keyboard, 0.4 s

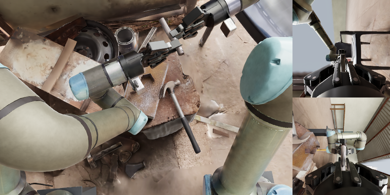R 61 647 364, -86 0 -52, 0 -100 0, 22. L 63 647 328, 91 0 41, 0 100 1, 20. Camera 911, -3 97 26, 100 3 0

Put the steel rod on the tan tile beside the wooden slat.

R> k1 z20 L> f1 x20
